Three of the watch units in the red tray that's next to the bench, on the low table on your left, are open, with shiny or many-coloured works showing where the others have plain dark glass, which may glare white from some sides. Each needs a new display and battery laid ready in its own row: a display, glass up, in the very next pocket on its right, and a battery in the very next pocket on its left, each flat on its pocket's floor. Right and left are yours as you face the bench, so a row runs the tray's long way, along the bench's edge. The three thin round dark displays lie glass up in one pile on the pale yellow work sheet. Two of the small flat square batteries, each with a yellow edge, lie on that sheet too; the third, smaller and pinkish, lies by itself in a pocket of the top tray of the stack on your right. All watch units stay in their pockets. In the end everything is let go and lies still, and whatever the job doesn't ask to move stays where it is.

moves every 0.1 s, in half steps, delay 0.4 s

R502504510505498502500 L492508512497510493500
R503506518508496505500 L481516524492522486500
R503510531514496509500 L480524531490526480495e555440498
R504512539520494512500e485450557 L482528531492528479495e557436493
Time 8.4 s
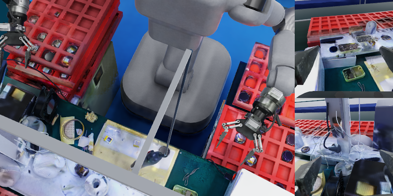C568 R382762384497529404400500503089e451779503 L563760305441527424421501562088e636769442

R506512545522494513494e482440565 L479530534491530478493
R506516545523494515494 L480528531491528478495
R508516544522492513493 L478526532492528479494
R506514545522492513500 L477524530490530478500
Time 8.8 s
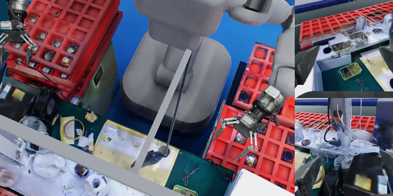C568 R383763388498535406400496500089e450776506 L558763310432529432433513573086e642763442

R505514545520492514495e492438550 L477528530490530478494
R506514545520492514500e495434553 L475528531492530479500
R506518545522494513500 L473528530492528479495
R506516545522494513500 L473526530490528478500
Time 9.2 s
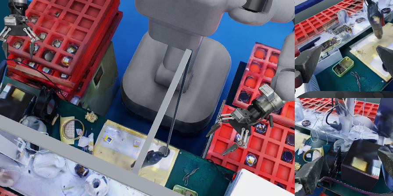C568 R384766396499549413401487494082e447765517 L553767317424536446453527584080e649755438

R508514544522492513495e499440537 L471528530490530480495
R506512543522492513495e498434539 L471528530492532479500
R506516545523492515494 L471526526491530478494
R506516545523492515500 L469524525490530478495
